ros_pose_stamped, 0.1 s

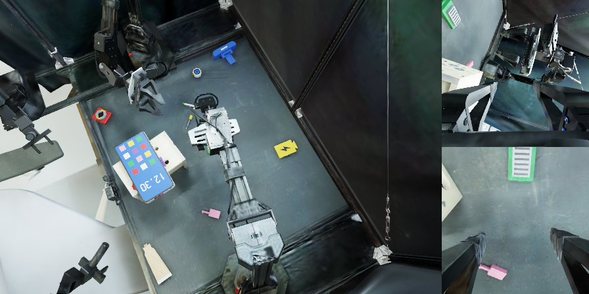R 66 -28 145, -7 3 -100, 98 -17 -8, 59. L -39 132 219, 47 -88 -10, 34 7 94, 51. Camera -40 -298 1037, 13 27 -95, 90 -44 0
right_pose: {position: {x: 0.0665, y: -0.0284, z: 0.1448}, orientation: {x: -0.766, y: -0.642, z: 0.018, w: 0.034}}
right_gripper: {position: 0.0586}
left_pose: {position: {x: -0.0392, y: 0.1323, z: 0.2194}, orientation: {x: 0.680, y: 0.299, z: 0.050, w: 0.668}}
left_gripper: {position: 0.0512}

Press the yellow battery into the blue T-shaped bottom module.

right_pose: {position: {x: 0.0824, y: -0.0353, z: 0.1411}, orientation: {x: -0.803, y: -0.596, z: -0.005, w: -0.002}}
right_gripper: {position: 0.0589}
left_pose: {position: {x: -0.0026, y: 0.1341, z: 0.2141}, orientation: {x: 0.671, y: 0.360, z: 0.076, w: 0.644}}
left_gripper: {position: 0.0515}
